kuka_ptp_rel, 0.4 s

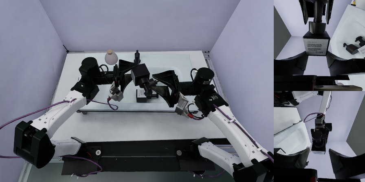R joints 20 58 51 1 -71 -90, 221 -62 354, -5 100 -3, 9 3 100, 70. L joints -27 76 57 18 62 86, 294 18 346, 3 -100 1, -10 -2 -99, 63. Camera -112 12 854, 51 0 -86, 0 -100 0

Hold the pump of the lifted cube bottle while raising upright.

R: PTP_REL {A1 4.69, A2 2.18, A3 -2.55, A4 13.00, A5 5.46, A6 5.07}
R: GRIP(68.9)
L: PTP_REL {A1 0.17, A2 0.24, A3 0.12, A4 -0.13, A5 0.44, A6 0.03}
L: GRIP(49.5)
